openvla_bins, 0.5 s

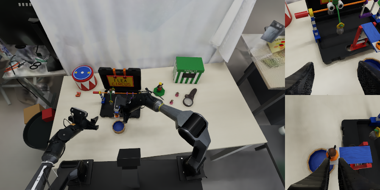R -127 98 854, -61 37 70, 8 -85 52, 11. L -282 121 821, 25 -26 93, 95 27 -18, 60. Camera 950, 0 -54 -84

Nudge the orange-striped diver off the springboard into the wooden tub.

123 126 140 128 132 134 0 128 128 128 128 128 128 157
